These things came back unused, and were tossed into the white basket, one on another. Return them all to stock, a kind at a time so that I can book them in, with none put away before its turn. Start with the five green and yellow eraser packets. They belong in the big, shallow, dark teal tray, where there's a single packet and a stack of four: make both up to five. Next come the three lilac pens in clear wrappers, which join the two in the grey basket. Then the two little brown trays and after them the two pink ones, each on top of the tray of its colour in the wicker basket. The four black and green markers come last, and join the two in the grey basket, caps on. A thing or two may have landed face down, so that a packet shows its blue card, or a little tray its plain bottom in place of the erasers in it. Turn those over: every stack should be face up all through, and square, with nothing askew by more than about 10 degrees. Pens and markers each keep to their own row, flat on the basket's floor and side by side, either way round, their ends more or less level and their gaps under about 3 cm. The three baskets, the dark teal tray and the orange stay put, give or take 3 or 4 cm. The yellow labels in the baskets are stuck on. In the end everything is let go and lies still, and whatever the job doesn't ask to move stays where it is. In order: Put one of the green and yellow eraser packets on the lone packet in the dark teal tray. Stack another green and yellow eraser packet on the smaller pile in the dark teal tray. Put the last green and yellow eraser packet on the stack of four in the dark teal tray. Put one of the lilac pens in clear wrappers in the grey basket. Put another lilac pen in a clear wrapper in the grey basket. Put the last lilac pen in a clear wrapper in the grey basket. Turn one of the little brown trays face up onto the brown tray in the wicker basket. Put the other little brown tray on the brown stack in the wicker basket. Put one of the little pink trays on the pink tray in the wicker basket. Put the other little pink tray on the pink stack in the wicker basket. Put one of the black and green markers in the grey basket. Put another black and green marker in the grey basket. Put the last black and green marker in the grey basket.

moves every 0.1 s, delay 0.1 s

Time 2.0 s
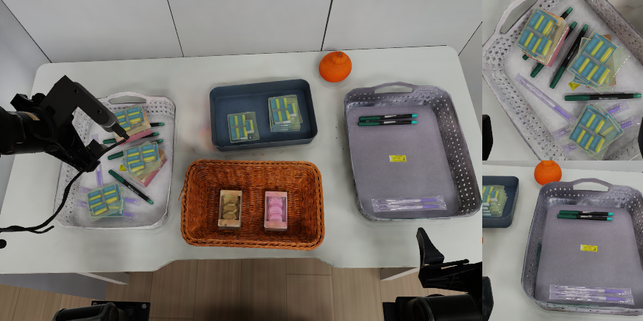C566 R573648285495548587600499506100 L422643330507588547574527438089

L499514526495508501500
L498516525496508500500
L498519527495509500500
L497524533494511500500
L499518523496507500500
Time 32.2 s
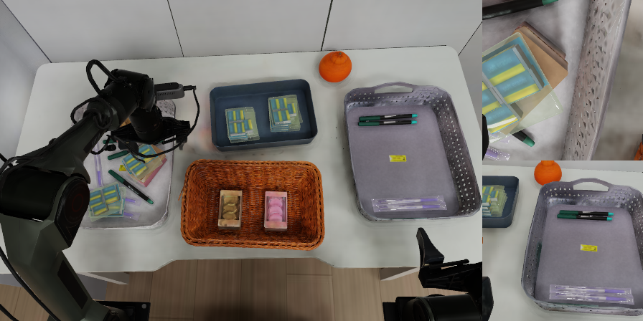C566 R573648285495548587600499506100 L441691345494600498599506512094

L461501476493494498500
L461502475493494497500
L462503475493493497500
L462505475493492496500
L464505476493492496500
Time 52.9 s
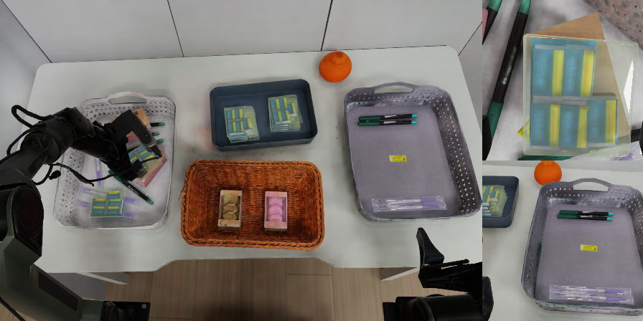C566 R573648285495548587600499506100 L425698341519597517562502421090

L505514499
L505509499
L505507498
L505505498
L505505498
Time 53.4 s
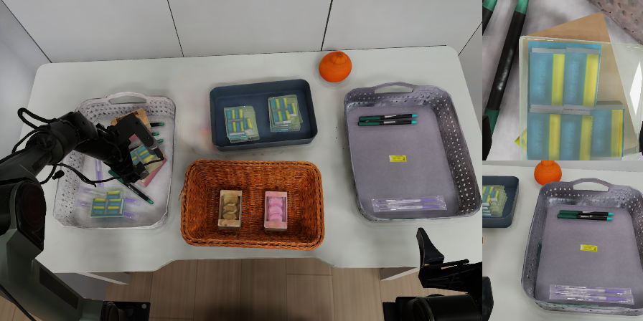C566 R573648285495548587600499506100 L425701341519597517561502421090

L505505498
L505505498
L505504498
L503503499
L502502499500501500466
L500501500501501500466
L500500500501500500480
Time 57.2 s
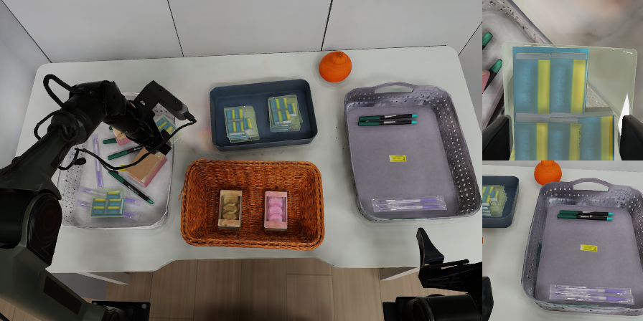C566 R573648285495548587600499506100 L444685349516597518575500434064

L539500515497481501490
L536502514497483501490
L536504514498482501490
L536505515498481501490
L531506513499483501490
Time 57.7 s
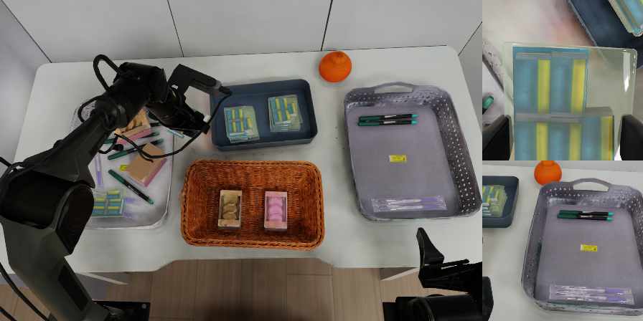C566 R573648285495548587600499506100 L460684355510598518589499454064

L532508513499482501490
L533510514500480501490
L526510512500484501490
L527513512501482500490
L529516514501480500490
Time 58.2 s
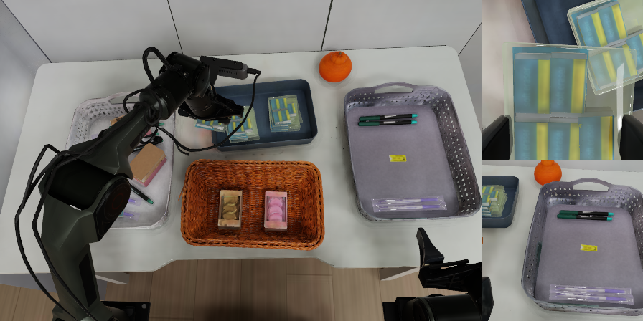C566 R573648285495548587600499506100 L473686361504598521597500478064

L522513511501484500490
L523515510502484500490
L523516510502484500490
L519513509502486500490
L514517507502489500490
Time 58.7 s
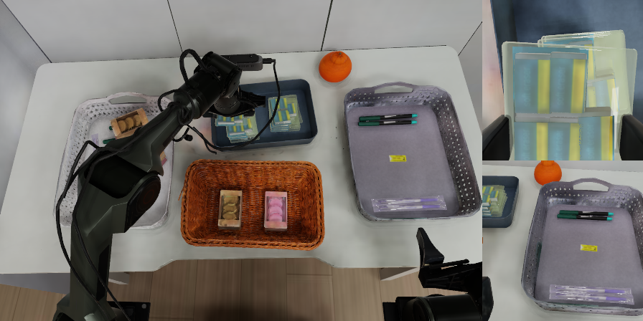C566 R573648285495548587600499506100 L484690366500597524600500501064

L510519506501492501490
L508519506502493500490
L506514504501496500490
L503513503
L502512504
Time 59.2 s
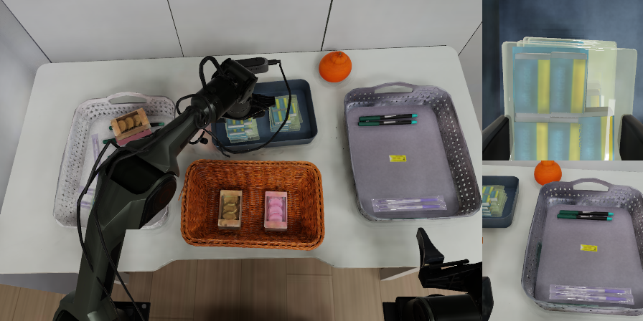C566 R573648285495548587600499506100 L487696367496597524599501512064

L502513504
L501514503
L500515503
L500515502
L500515502
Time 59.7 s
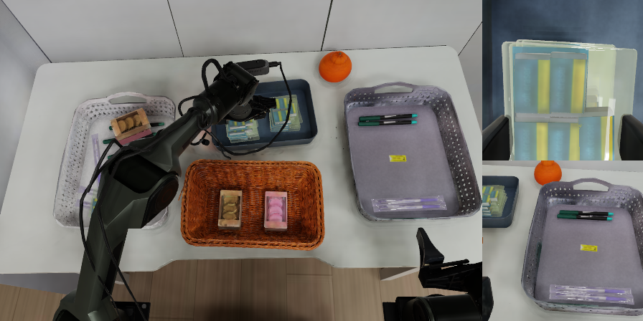C566 R573648285495548587600499506100 L488698367497597525599500512064

L499512502
L499509501
L499507501
L499507502
L499507502
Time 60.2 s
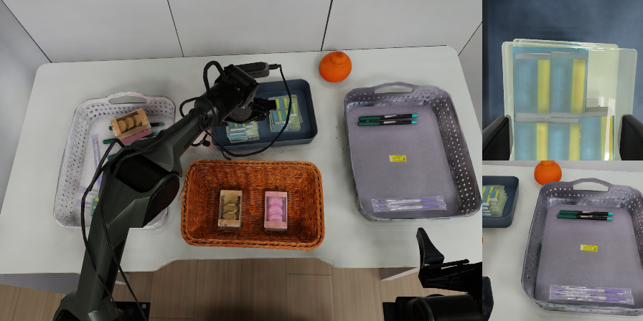C566 R573648285495548587600499506100 L488700367497597525599500512064

L499506502
L499506501
L499504501
L499502501
hold
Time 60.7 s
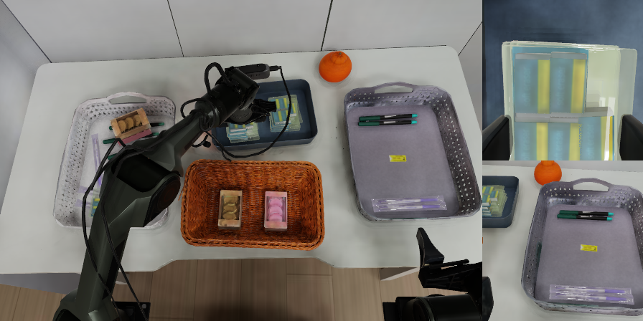C566 R573648285495548587600499506100 L488702368497597525599500512064

hold
hold
L499499500501500500515
L500499500501500500515
L500499500500500500510
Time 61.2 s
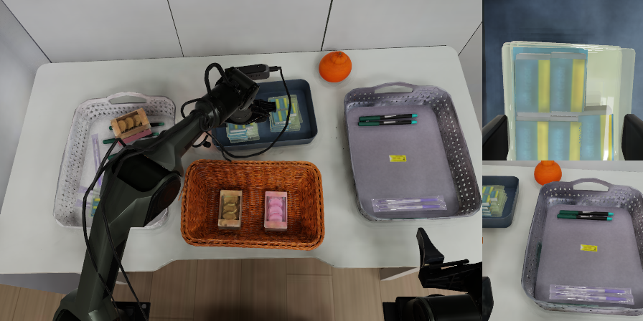C566 R573648285495548587600499506100 L488702368496597525599501511072

L500498500
L500498500
hold
L500496499
L500493499
L499487499
L499480499
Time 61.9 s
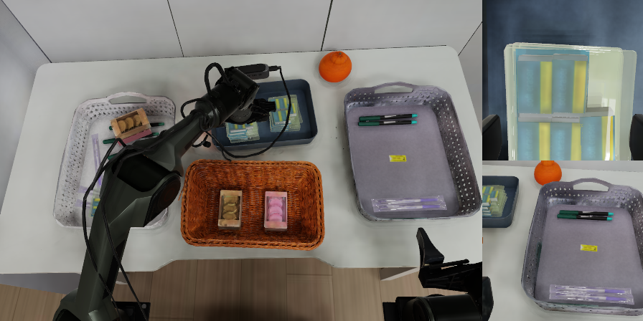C566 R573648285495548587600499506100 L488702368496597526599501512077

L491476494498501501500
L482475489497503502500
L471481483495505503500
L464488478493506504500
L464493477492506505500
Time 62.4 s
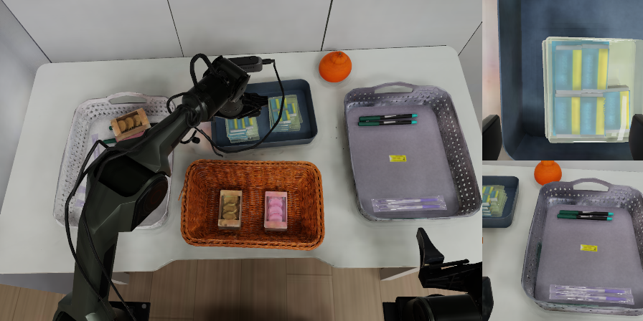C566 R573648285495548587600499506100 L481692365495597524600504509077

L463497477492506505523
L463498476491506504523
L463499475491505503511
L462500475491505503500
L462501474491504503500
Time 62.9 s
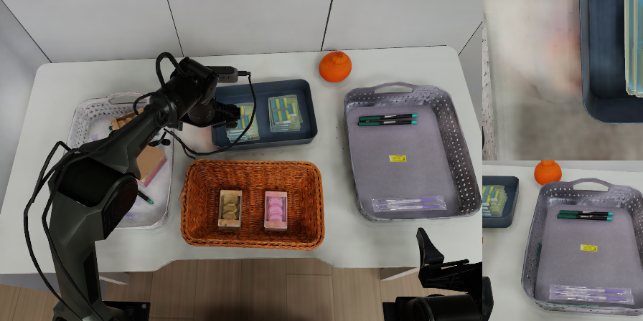C566 R573648285495548587600499506100 L466690357490599514600510501099

L462502474491504503500
L462503474491504502500
L462503475491503501500
L462503475491503501500
L462502474492502500500
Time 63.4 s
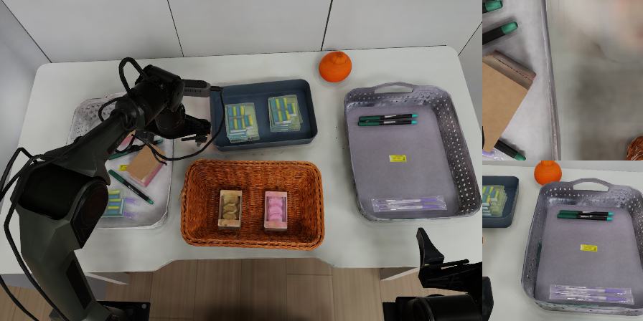C566 R573648285495548587600499506100 L450690348488599504599512495099

L462502474492502500500
L463502474492501499500
L463503475492500499500
L463503474492499498500
L464503473492499498500
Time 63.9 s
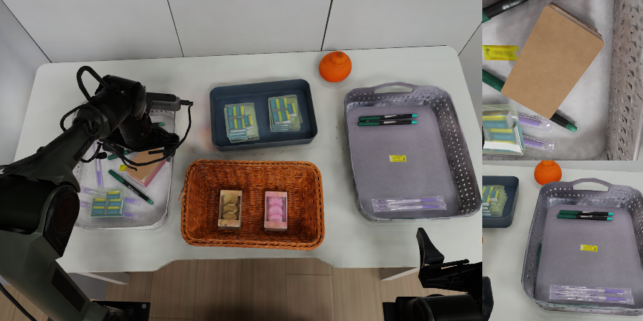C566 R573648285495548587600499506100 L433690339488599495599512493099

L464506473492499498500
L464509474491498497500
L466510475491498497500
L479507481494499497500
L483508483494499497500
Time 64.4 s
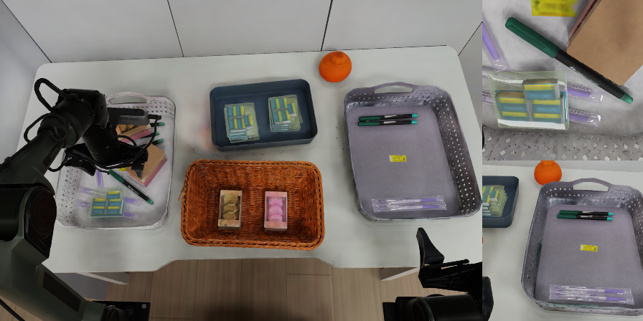C566 R573648285495548587600499506100 L417692330491599486600509496099

L485510484494499497500
L486511485493498497500
L487512485493498497500
L490512487493499497500
L493511487494499497500
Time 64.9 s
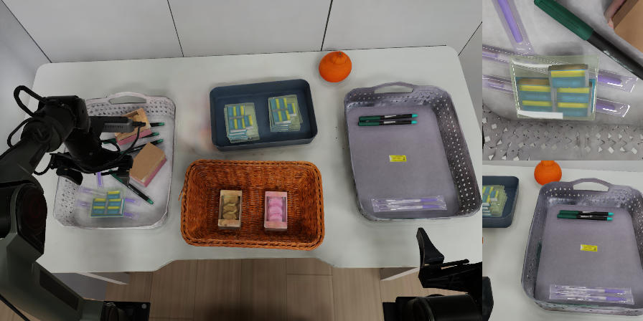C566 R573648285495548587600499506100 L410694326493598481600506498099

L495510488494499497500
L496510488494499497500
L497510489494499497500
L497510489495499498500
L498510489495499498500
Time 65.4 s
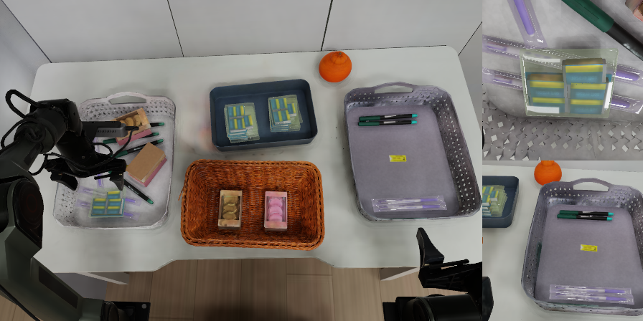C566 R573648285495548587600499506100 L407696324495597478600504499099

L500508491495500498500
L501507493496500498500
L502506494497500498500
L503505494497500498500
L503505494497500498500
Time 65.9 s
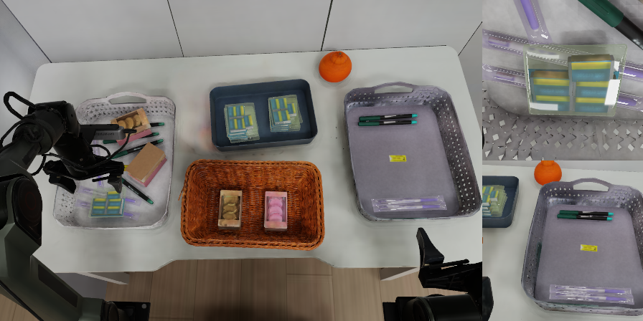C566 R573648285495548587600499506100 L406697323496597476600504499099

L503505494497500498500
L503504495
L502503496
L501501497
hold
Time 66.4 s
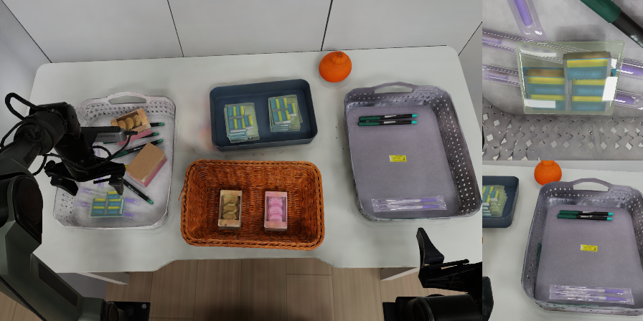C566 R573648285495548587600499506100 L407698322498597474600502499099

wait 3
L500503499499500500500
L500506498498500500500
L500513494495499500500
L500519491492499500500
L500523490491499500500
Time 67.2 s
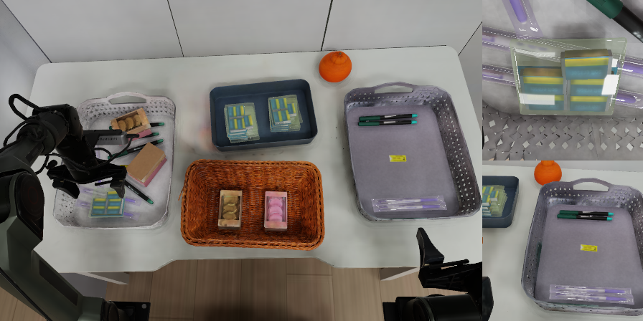C566 R573648285495548587600499506100 L407701320498595470600501499099

L500524490491498500500
L499521494494499501500
L498519497496499501500
L498514501
L498510503
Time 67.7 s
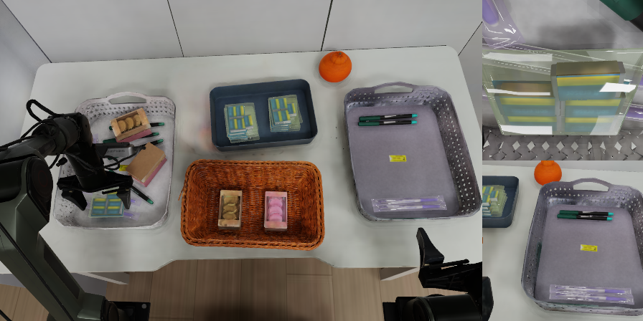C566 R573648285495548587600499506100 L408710316500591459600500500099

L497505504
L497503504
L497502504
L497501504
L497501504
L497501504
L498501503
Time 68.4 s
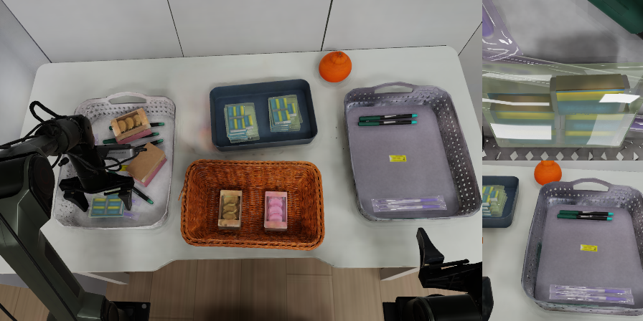C566 R573648285495548587600499506100 L408711316500591459600500501099

L498500503
L499500502500500500469
L499500501500500500469
L500499501500500500482
L500499500499500500493
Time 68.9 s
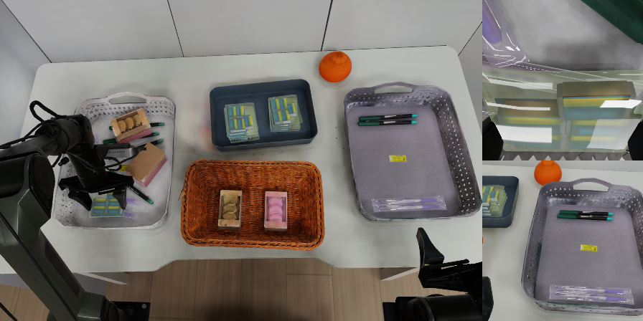C566 R573648285495548587600499506100 L407712317500592460600501501076

L500499500499500500493
L500499499499500500493
L500495499500500500490
L501491499501500500490
L500483499503500500490
